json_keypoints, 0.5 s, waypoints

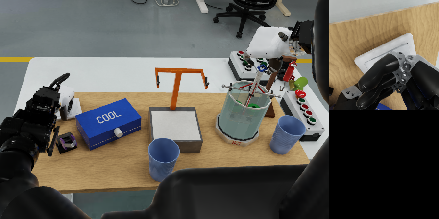R 494 -186 282, 10 -9 -99, 73 68 1, 38, tips -47 122 180, -51 182 196, -54 128 145, -73 134 134, -93 140 125. L 584 346 40, 19 -24 -95, 96 -17 24, 0, tips 35 119 188, 36 156 198, 41 122 149, 63 127 142, 84 130 134. Camera -116 200 742, 70 -16 -70, -12 -99 10
{"right": {"points": [482.1, -175.1, 401.1, 473.0, -206.1, 281.9, 515.7, -166.3, 282.6], "thumb": [-47.0, 122.2, 180.0], "index": [-50.8, 182.2, 196.4], "middle": [-53.8, 128.1, 145.0], "ring": [-73.1, 133.6, 134.1], "little": [-92.6, 139.5, 124.5]}, "left": {"points": [560.9, 375.2, 154.2, 593.5, 344.4, 42.5, 574.3, 347.8, 37.7], "thumb": [34.6, 118.8, 188.2], "index": [36.5, 156.2, 197.8], "middle": [41.3, 122.0, 148.7], "ring": [62.8, 126.8, 141.7], "little": [83.7, 130.4, 134.4]}}

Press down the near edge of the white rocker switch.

{"right": {"points": [482.6, -178.0, 379.2, 487.6, -195.7, 260.2, 502.3, -182.1, 260.4], "thumb": [-46.2, 130.2, 176.8], "index": [-52.3, 169.2, 195.4]}, "left": {"points": [559.4, 373.3, 181.5, 591.0, 342.6, 69.4, 571.8, 346.0, 64.8]}}
